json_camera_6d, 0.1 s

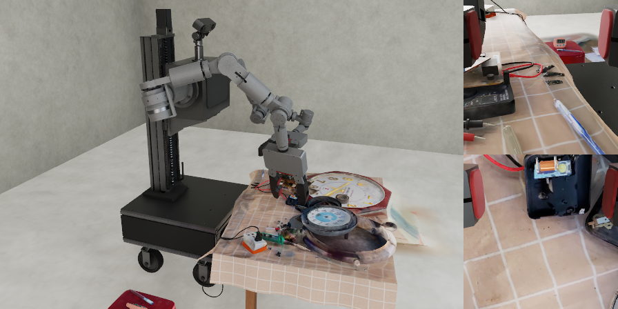R 263 190 1891, 20 74 65, 84 21 -50, 106. L 206 -3 2158, -50 37 -78, -86 -13 49, 106. Base. Camera 861, 0 -94 -34
{"right": {"position": [0.263, 0.190, 1.891], "rotation": [0.502, -0.641, 0.581, 0.842, 0.209, -0.497], "gripper": 0.106}, "left": {"position": [0.206, -0.003, 2.158], "rotation": [-0.079, -0.920, -0.383, -0.863, -0.129, 0.488], "gripper": 0.106}, "base": [0.000, 0.000, 0.000]}

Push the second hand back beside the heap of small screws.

{"right": {"position": [0.264, 0.192, 1.888], "rotation": [0.506, -0.641, 0.577, 0.839, 0.212, -0.501], "gripper": 0.106}, "left": {"position": [0.206, -0.003, 2.157], "rotation": [-0.080, -0.921, -0.381, -0.863, -0.127, 0.489], "gripper": 0.106}, "base": [0.000, 0.000, 0.001]}
